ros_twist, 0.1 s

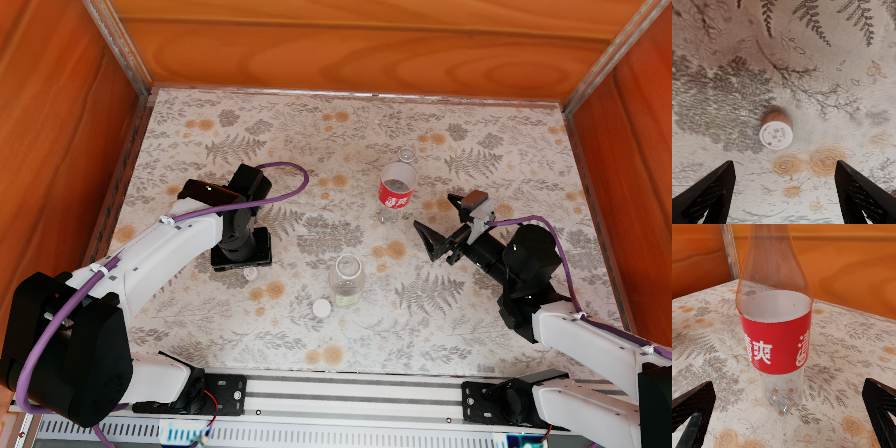R 326 -142 152, 74 65 -18, 66 -75 -2, 91. L 242 218 68, 2 0 -100, 16 -99 0, 59. Camera -4 50 779, 43 0 -90, 3 -100 2

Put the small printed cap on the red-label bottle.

right_twist: {linear: {x: 0.000, y: 0.000, z: 0.000}, angular: {x: 0.03, y: -0.01, z: 0.02}}
right_gripper: {position: 0.091}
left_twist: {linear: {x: 0.000, y: -0.002, z: -0.004}, angular: {x: 0.04, y: 0.01, z: 0.00}}
left_gripper: {position: 0.058}
